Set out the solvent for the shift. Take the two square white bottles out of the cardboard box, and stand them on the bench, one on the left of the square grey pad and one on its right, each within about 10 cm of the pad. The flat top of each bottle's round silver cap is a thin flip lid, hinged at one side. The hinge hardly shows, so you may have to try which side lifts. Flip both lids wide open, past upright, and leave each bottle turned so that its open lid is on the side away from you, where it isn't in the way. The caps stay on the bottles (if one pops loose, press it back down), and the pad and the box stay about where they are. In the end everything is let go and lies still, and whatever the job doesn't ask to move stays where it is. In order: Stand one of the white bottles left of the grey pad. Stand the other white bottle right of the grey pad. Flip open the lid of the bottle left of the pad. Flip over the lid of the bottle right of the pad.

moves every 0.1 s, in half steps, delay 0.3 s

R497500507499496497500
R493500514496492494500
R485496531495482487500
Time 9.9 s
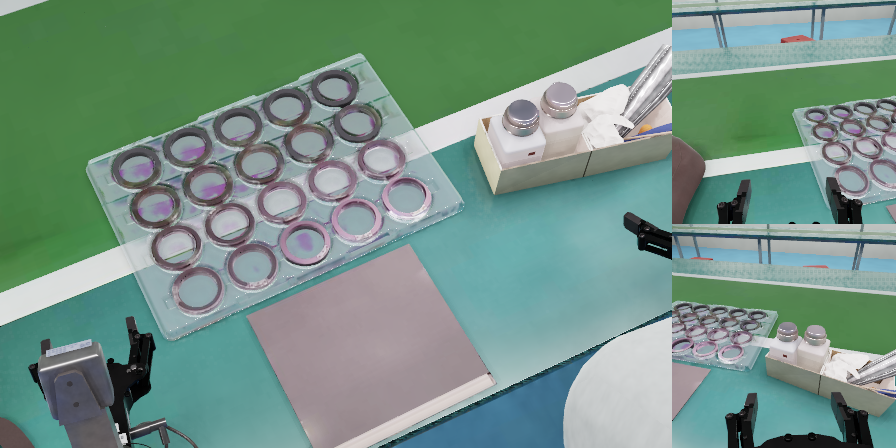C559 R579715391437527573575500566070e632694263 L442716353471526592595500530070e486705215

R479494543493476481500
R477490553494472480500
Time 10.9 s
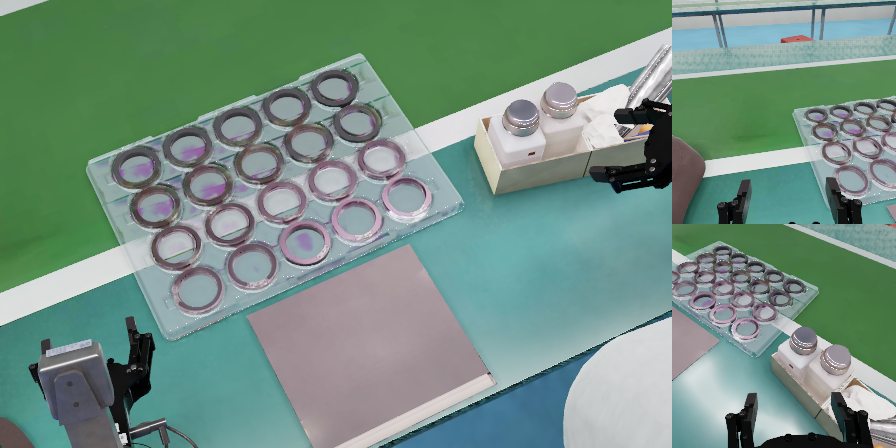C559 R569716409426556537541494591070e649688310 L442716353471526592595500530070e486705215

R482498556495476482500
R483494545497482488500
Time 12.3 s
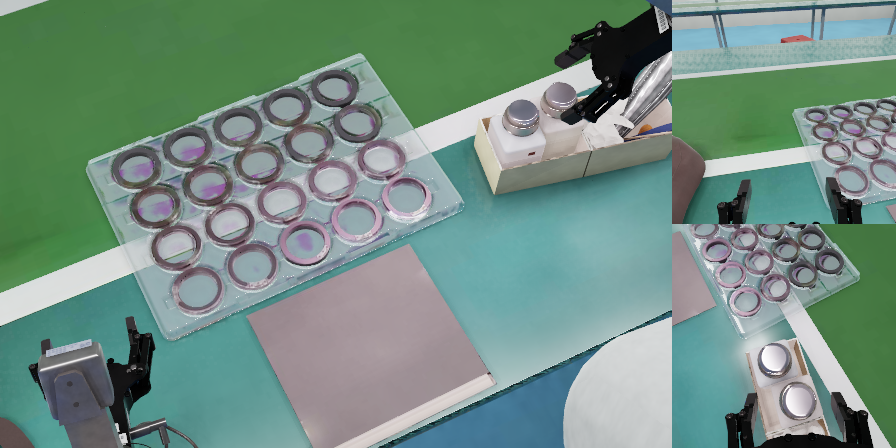C559 R562720429438579501502500600070e632668353 L442716353471526592595500530070e486705215

hold
hold
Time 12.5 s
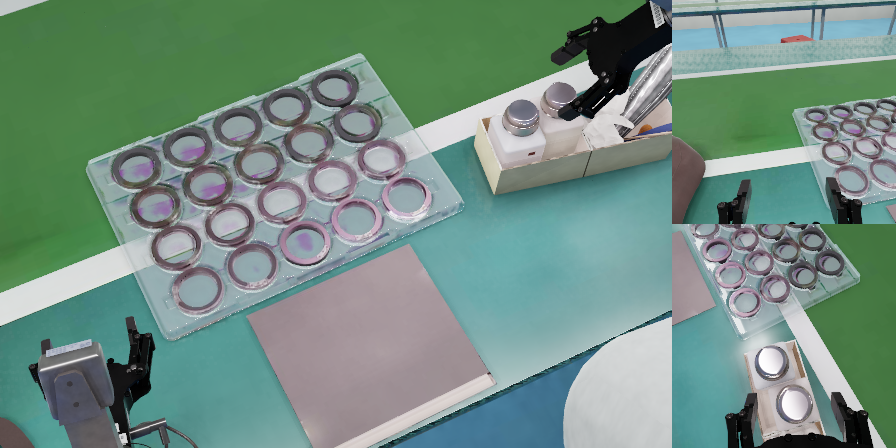C559 R561719430438579500501500600070e631668354 L442716353471526592595500530070e486705215

hold
R503522504500500500494
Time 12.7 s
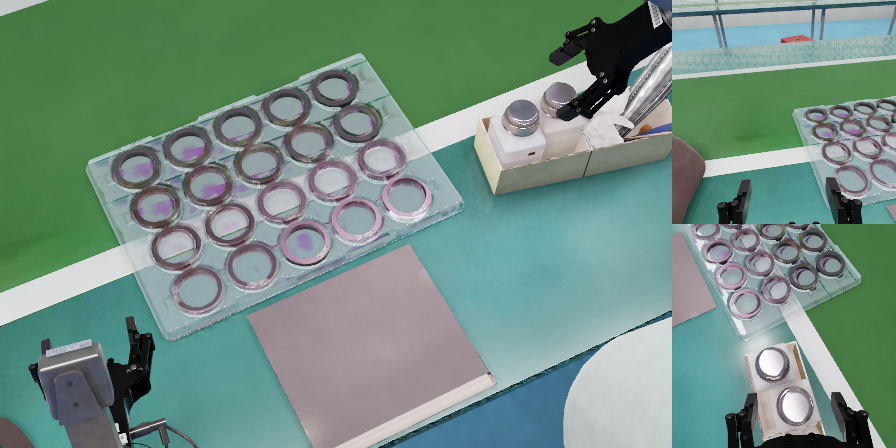C559 R561719429438579500500500600070e631667354 L442716353471526592595500530070e486705215

R505544504500500500494
R502544501500500500488
R499530497498500499488
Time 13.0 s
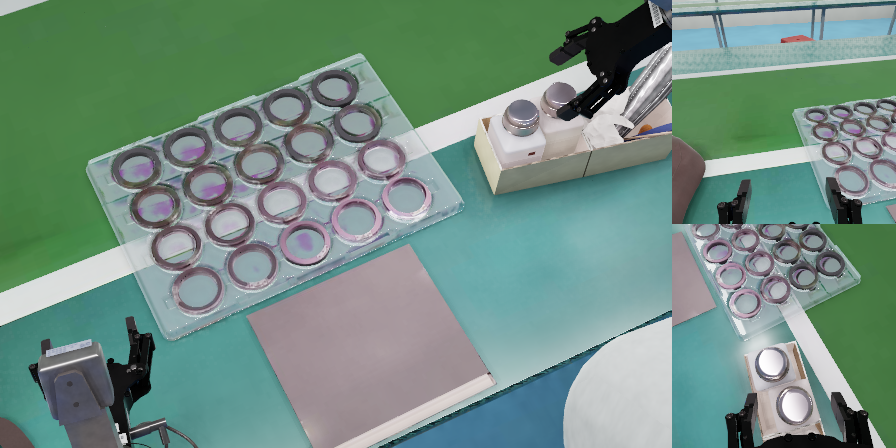C559 R561720430438579500500500600069e631667354 L442716353471526592595500530070e486705215

R497514496498500499488e504492502
R497508496500500500488e505490503
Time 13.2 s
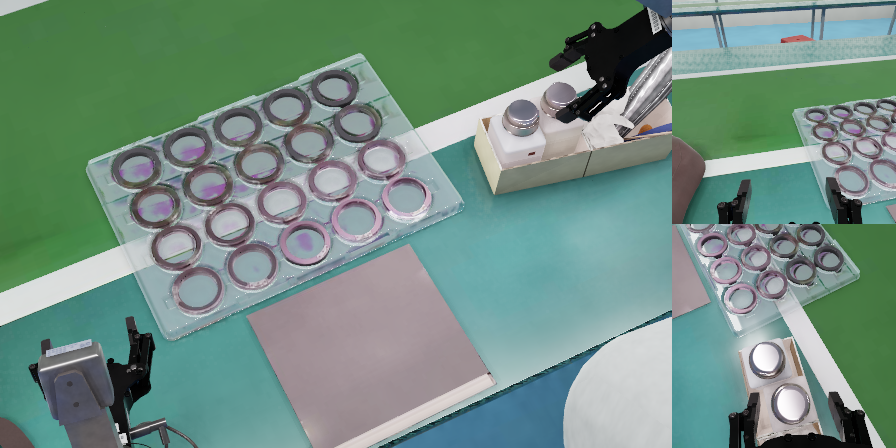C559 R561724431438579501500499600064e630668354 L442716353471526592595500530070e486705215

R504500500501500498488
R502498501500500500488
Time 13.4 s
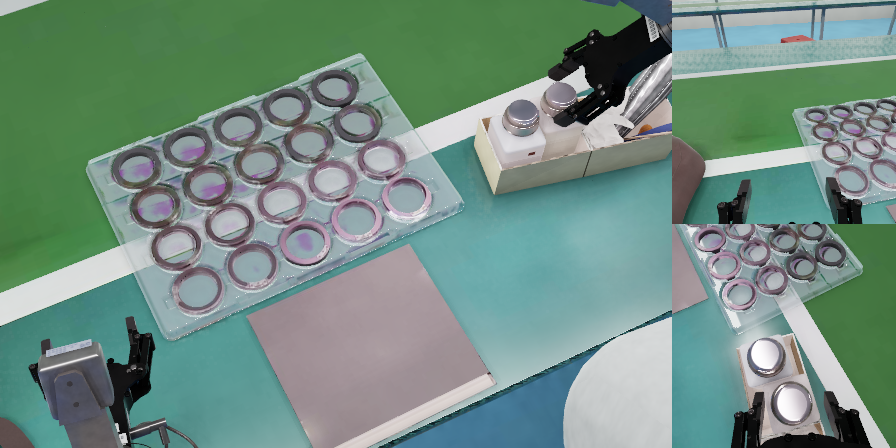C559 R561726430438579500501500600055e630669354 L442716353471526592595500530070e486705215

R498500499500500500488 L498500499498502499500
R498500499500500500488 L499498497497504501500
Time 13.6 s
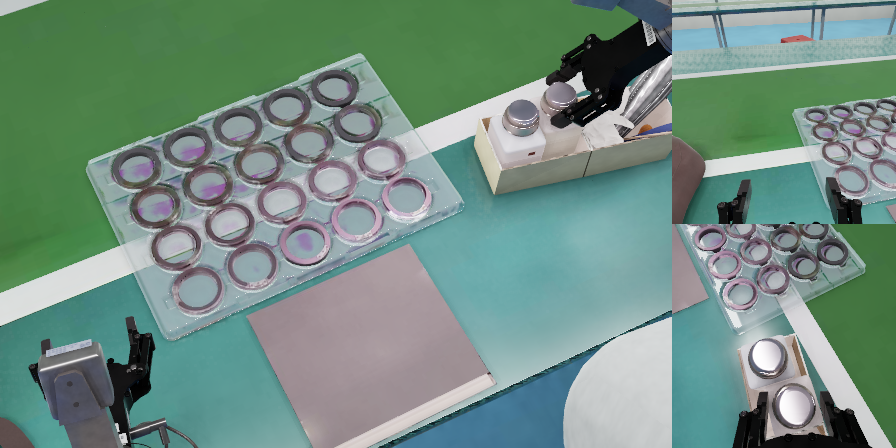C559 R561727430439579500501500600047e630668354 L442716353471526592595500530070e486705215

R498490499500500500488 L495494496495508502500
R500482500500500500494 L494492493490512502500
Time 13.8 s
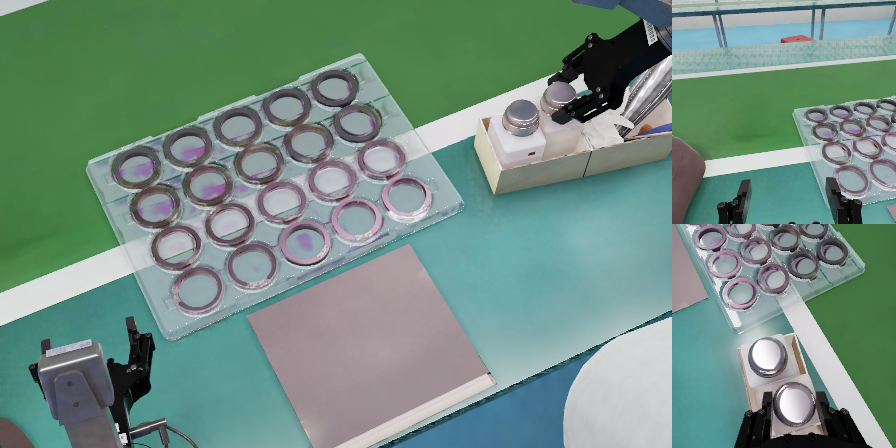C559 R561726430439579500501500600040e631668354 L443716353471527592595500530070e486705215

R500454500500500500494e515470505 L491488491488516503500
R499430502500500500494e519460507 L489486490487518505500
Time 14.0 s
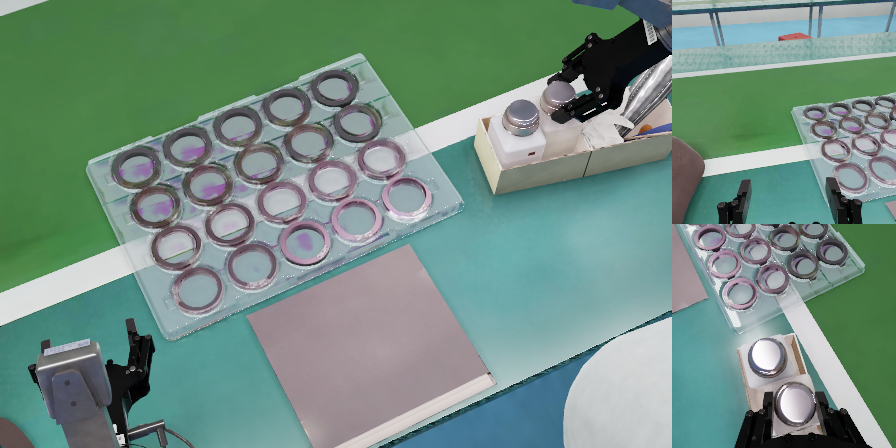C559 R561726430439579500501500600039e631667354 L443716353473528592596501528070e485704214

R500446504502500501504 L489488495493510506500
R498446504 L491490496494508504500
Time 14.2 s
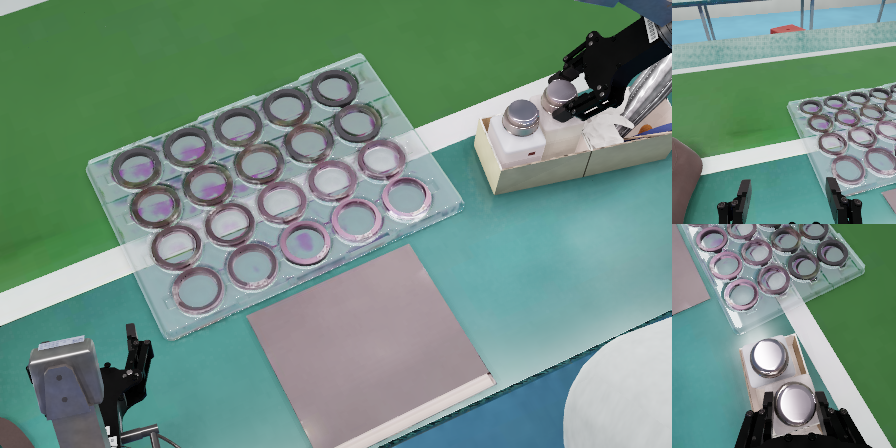C559 R561724430439579500501501600039e631666355 L443716352478532592597502523070e481703213

R500438500 L496492494490514502500
R498430504 L492488494492512503500
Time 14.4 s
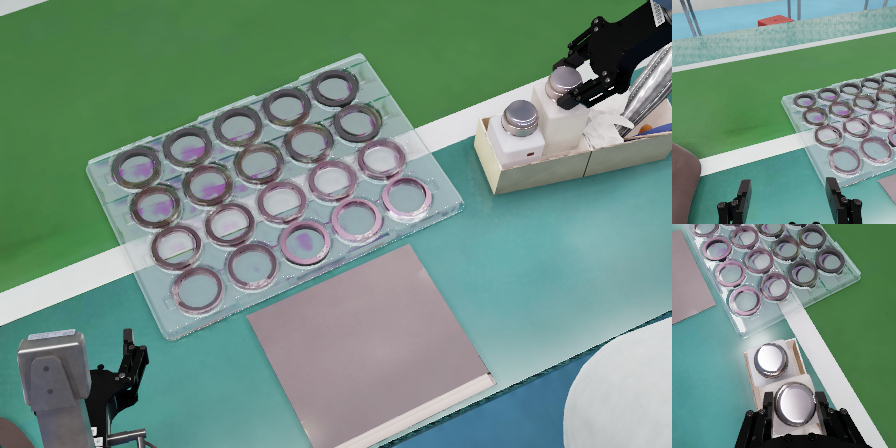C559 R561718430439579500501501600039e633663355 L442715351482536592598504517070e477702213

R496430500e514462504 L490488493489512504500
R496426494e516458503 L493490492488516503500
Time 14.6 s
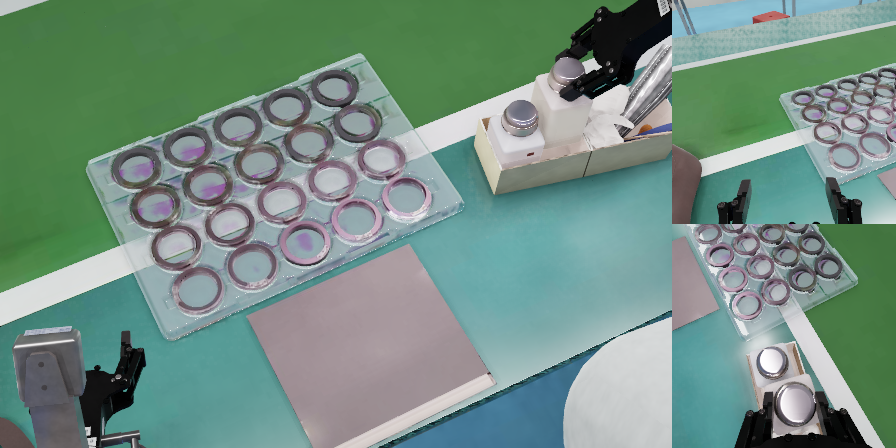C559 R562714430439579499501501600039e634661355 L442715350486539591599505513070e474701213

R501444498 L489488495492512503500
R493462481504496502500 L488490492492512503500
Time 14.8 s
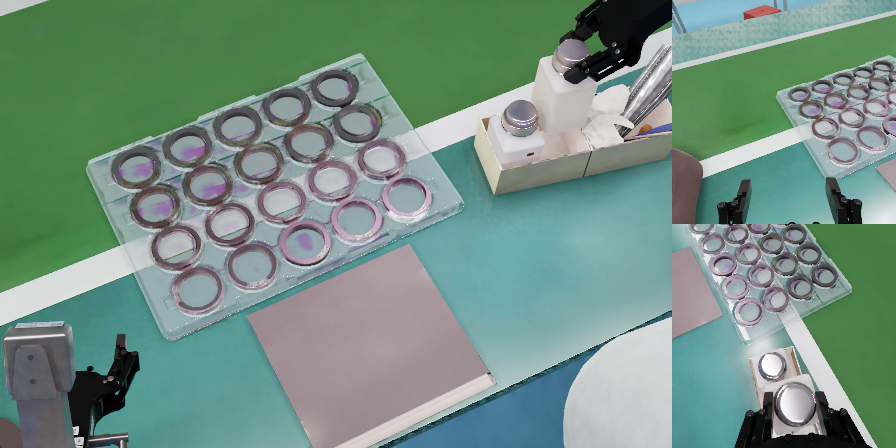C559 R561707430439579500501501600039e634658356 L441714350490542590599506509070e470700212

R486474460 L492494489488516503500
R478482443500494500500 L485490489485518504500
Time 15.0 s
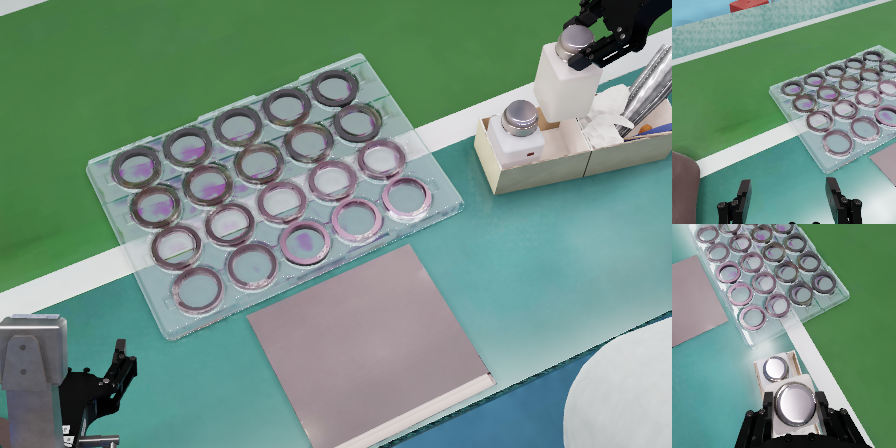C559 R561701429439579500501501600039e636655356 L441713349494545589600507503070e466698212

R475494435500492500500e532482480 L486488491485518504500
R472502433500492500500e528482482 L485488490484518506500
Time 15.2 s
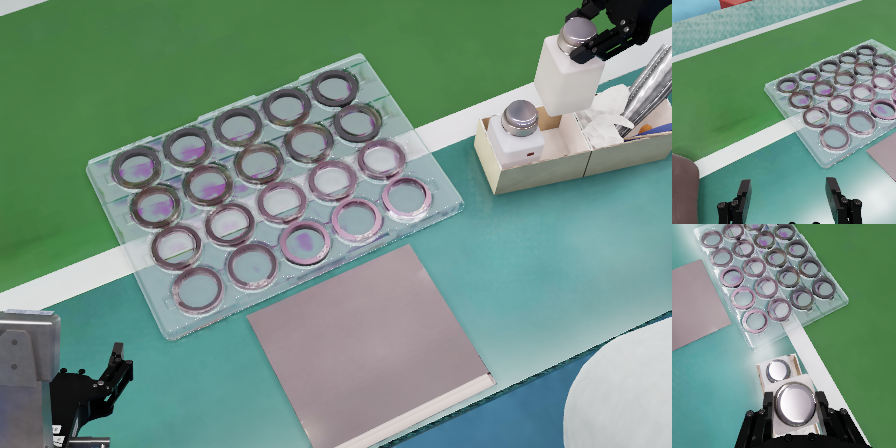C559 R560697427438579500500500600039e638654355 L441713348499548588600507497070e462696212

R472502438501494498500 L487488490485520504500
R464504441500494500500 L485488490487518505500
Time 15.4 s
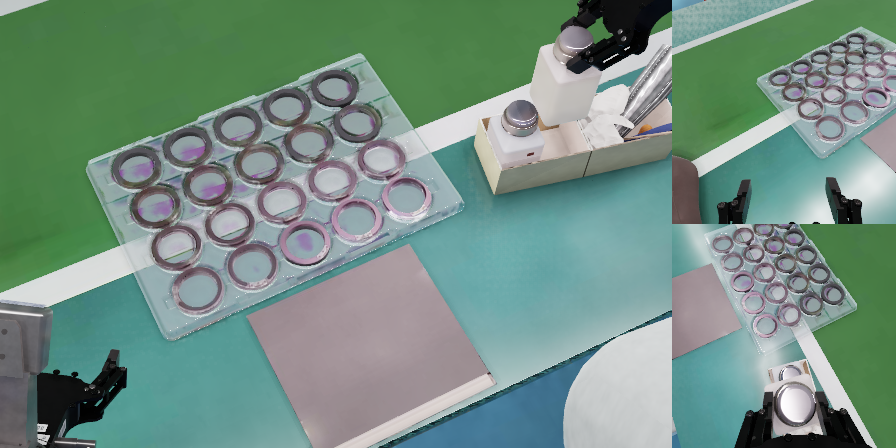C559 R558696421438579499498500600039e641653353 L440712347504553585599507490070e456692213

R462512440498492499500 L483490490487518505500
R461520442500492500500 L487492490485520504500
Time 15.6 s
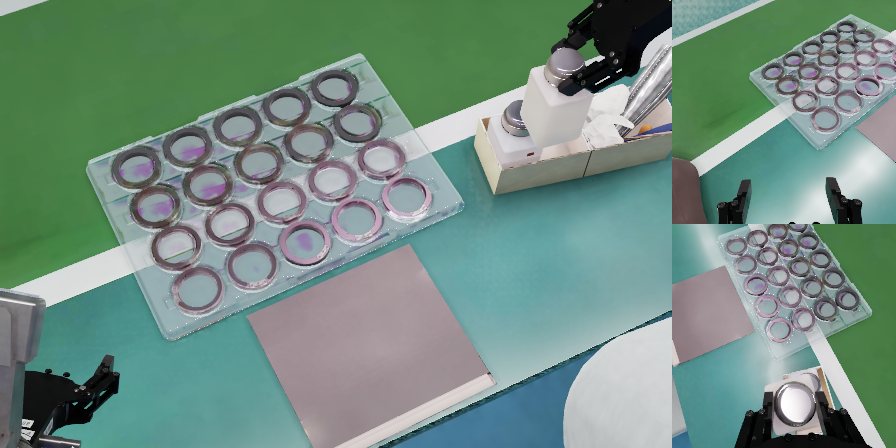C559 R555696415438579498496500600039e643652352 L439711346510558581598508483070e451688214

R460524444500492500500 L487490490485518504500
R460530445498494499500 L489490490485518504500
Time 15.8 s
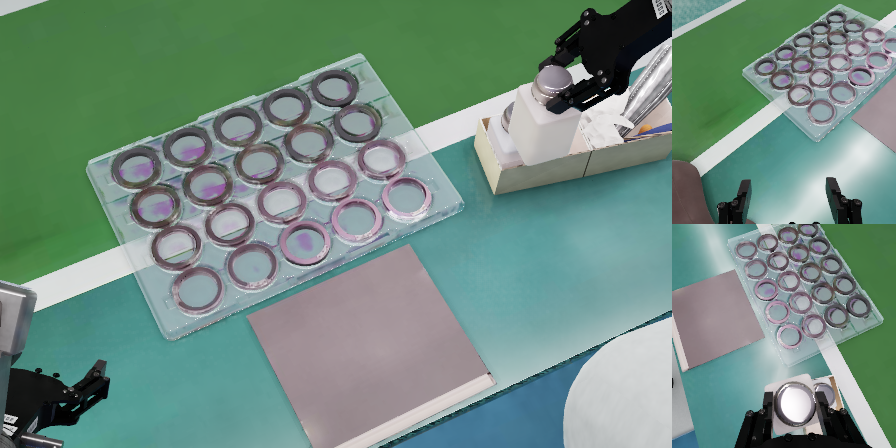C559 R551697409439579496494500600039e645652350 L438710344514562577597508476070e445684215

R458532449498494499500 L489490490485518504500
R455534445497492501500 L487490490485520504500
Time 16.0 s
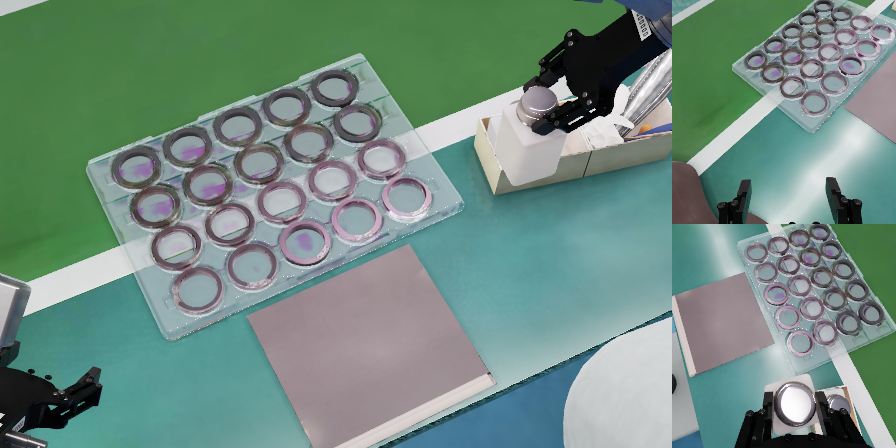C559 R547699404439579495491499600039e645652350 L437710343519566572595507468070e440679216

R454534447499492502500 L487490490485520504500
R452534448500494500500 L485490490485518504500
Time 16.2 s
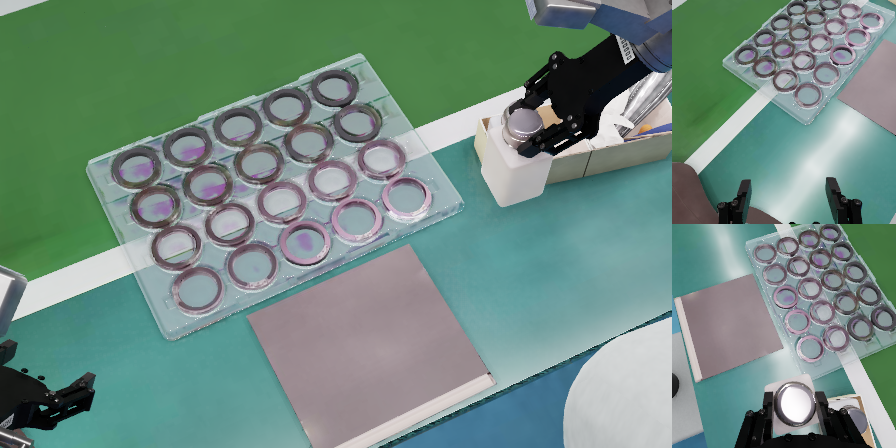C559 R544702399439579494490499599039e645653350 L437709342523570567592506462070e436674218

R452532448498492499500 L488488492485518504500
R450532447497492501500 L489490495488516503500
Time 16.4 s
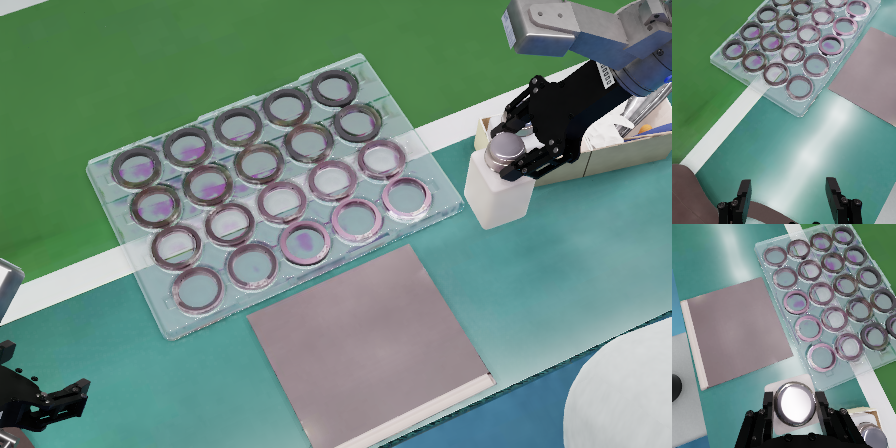C559 R539705395439579493488499599039e644655350 L436708341528574561589504455070e433669220

R450532452497494501500 L491490496492512503500
R449530449497492501500 L493492497495508502500e487474514
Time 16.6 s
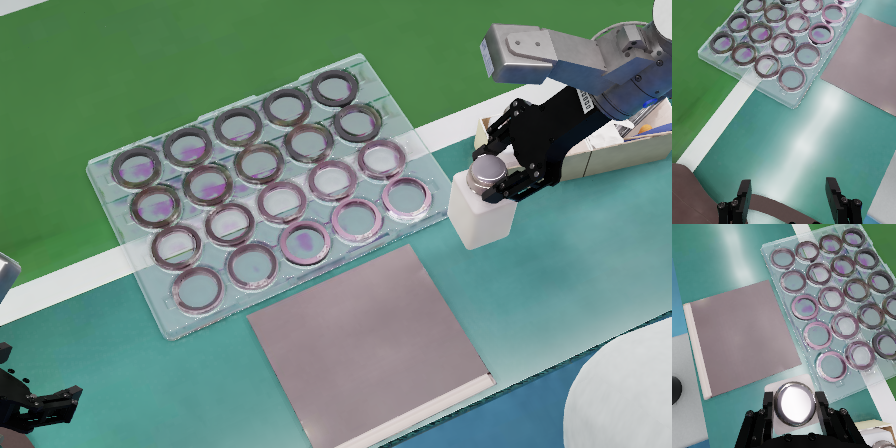C559 R535708390439579492486499599039e643657351 L435708339531578555586502448070e430665223

R446526450500492500500 L495494497495506502500e489474510
R446520450500492500500 L492498498
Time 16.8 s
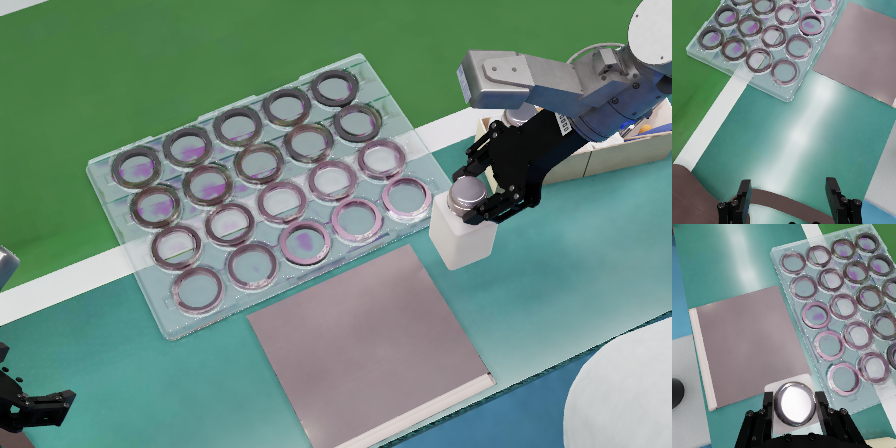C559 R530711386439579491484499599039e640659352 L435707338533580550583501444070e428663225

R443514448497492501500
R442510450497492501500
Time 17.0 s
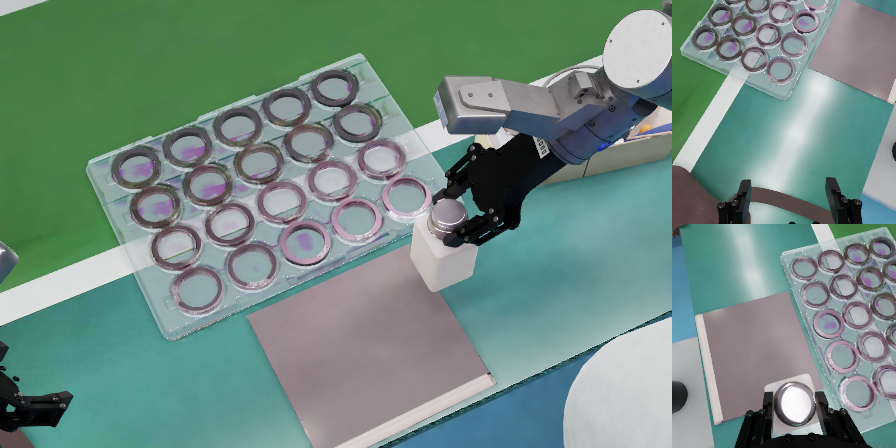C559 R525714382440579489482499598039e638661353 L434706338534581547581500441070e427661227

R441508452500492500500
R441506452500492500500 Le495480496
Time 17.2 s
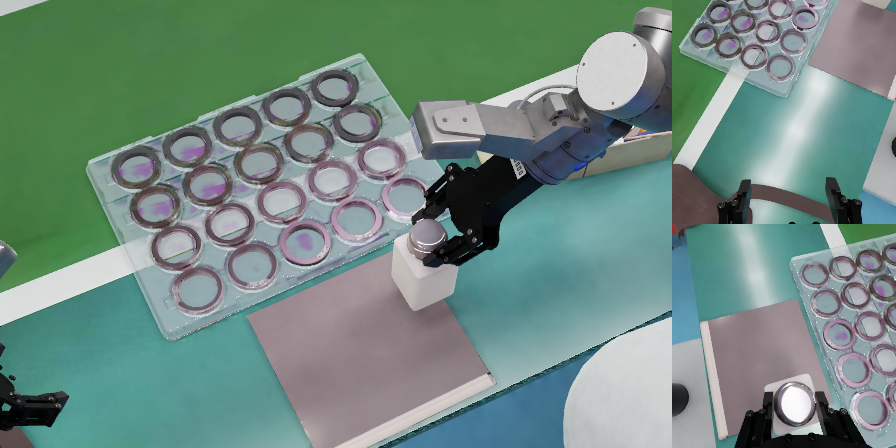C559 R520716377440579488479500598039e634663354 L434706338534582546581500441070e427660227

R439502451499492502500e450534507 Le495478496
R437502455499492502500e446534506
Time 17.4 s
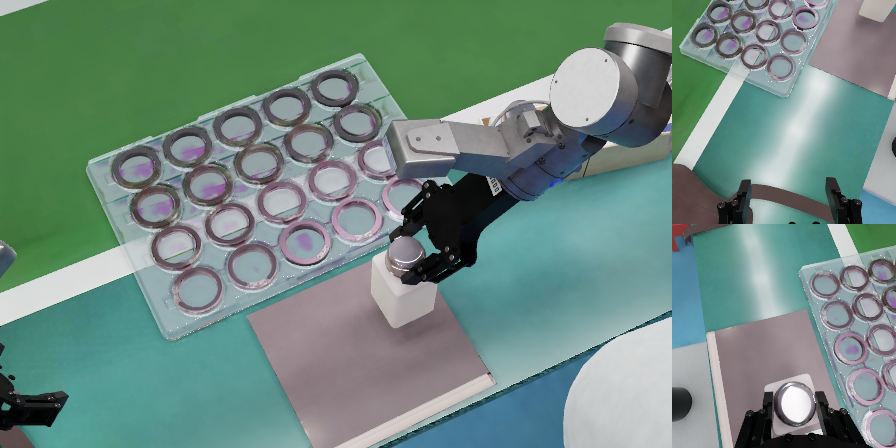C559 R515717373441579486477500597039e630665356 L434706338534582546581500441070e427660227

R438504453497492501500
R439506456499494502500
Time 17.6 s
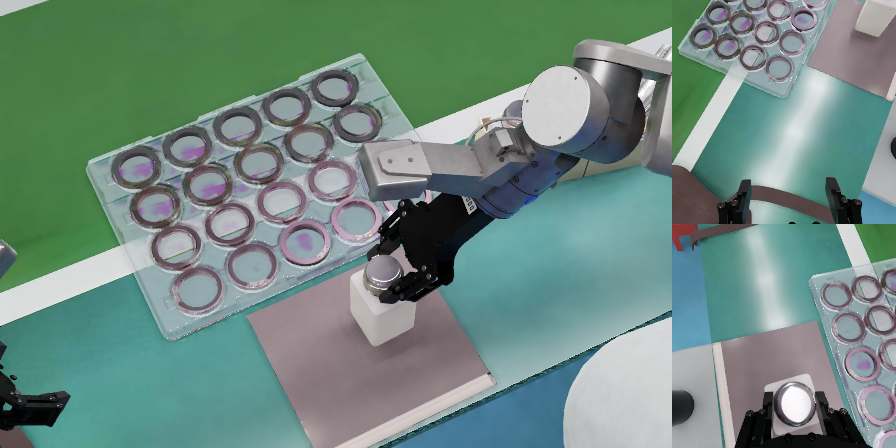C559 R509718368441579485475500597039e626668357 L434706338534582546581500441070e426658227

R438504457499494502500
R437504455500492500500
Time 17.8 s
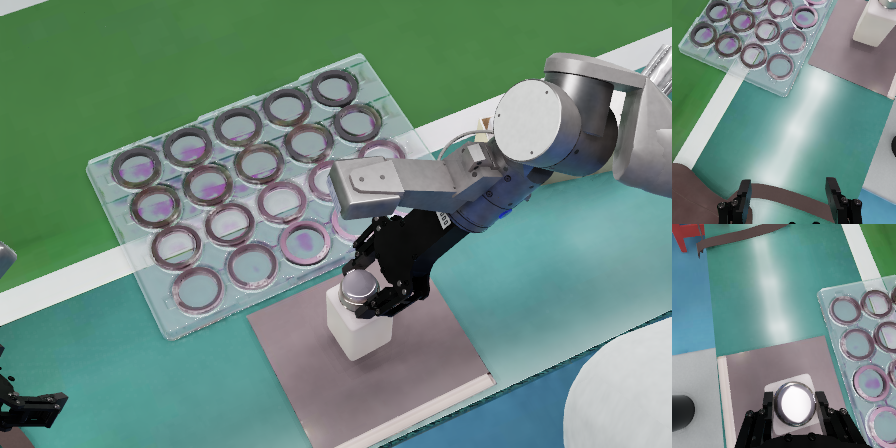C559 R503718364441579483473500596039e621671357 L434706338534582546581500441070e426657227

R438504457500492500500 Le496486498
R436502458499492502500 Le496484498
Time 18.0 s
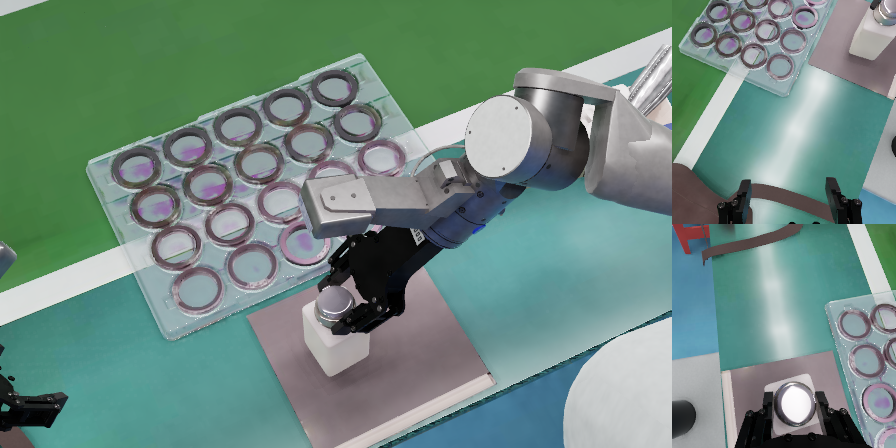C559 R497719360441579482471500596039e615673358 L434706338534582546581500441070e426657227

R437504459499494502500
R439504460500494500500
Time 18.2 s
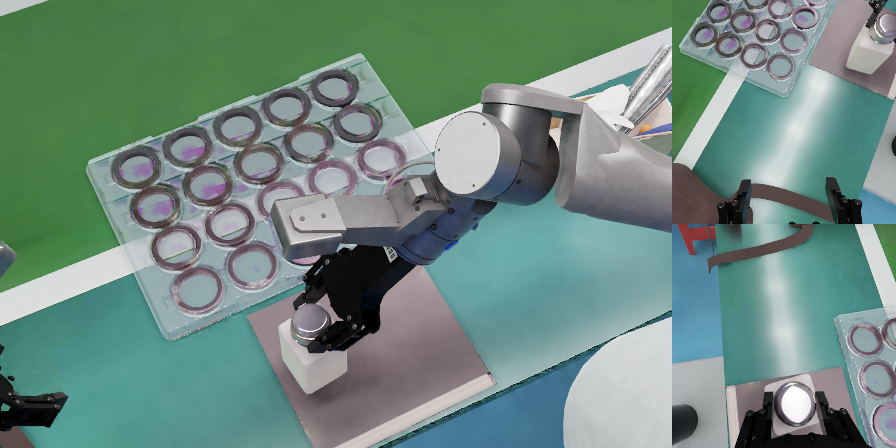C559 R492720356442579481468500595039e609674358 L434706338534582546581500441070e426657227

R446502464500494500500
R459500474
